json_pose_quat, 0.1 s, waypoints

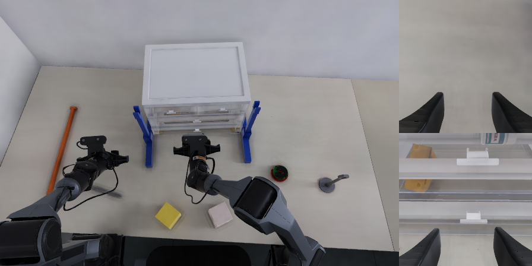R 390 27 56, 86 10 -49, 12 -99 -1, 48. L 300 327 77, 57 5 -82, 10 -100 0, 42. Camera 10 -6 937, 41 2 -91, 5 -100 0
{"right": {"position": [0.390, 0.027, 0.056], "rotation": [0.032, -0.862, -0.048, -0.503], "gripper": 0.048}, "left": {"position": [0.300, 0.327, 0.077], "rotation": [0.013, -0.953, -0.046, -0.298], "gripper": 0.042}}

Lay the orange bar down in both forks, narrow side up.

{"right": {"position": [0.383, 0.018, 0.040], "rotation": [0.024, -0.873, -0.041, -0.485]}, "left": {"position": [0.279, 0.365, 0.077], "rotation": [0.012, -0.954, -0.026, -0.300], "gripper": 0.044}}
